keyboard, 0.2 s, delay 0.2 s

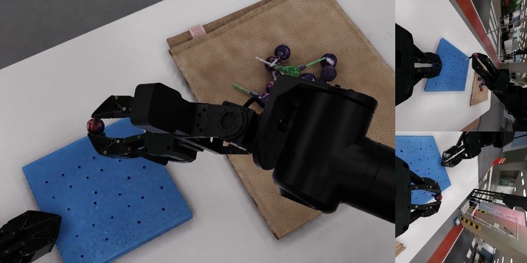R -147 653 301, -83 49 26, 16 -23 96, 25. L -212 718 174, 52 62 59, 73 3 -68, 0. Camera 745, 0 91 41, 100 0 0

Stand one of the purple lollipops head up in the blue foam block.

R> a1 f2 x25
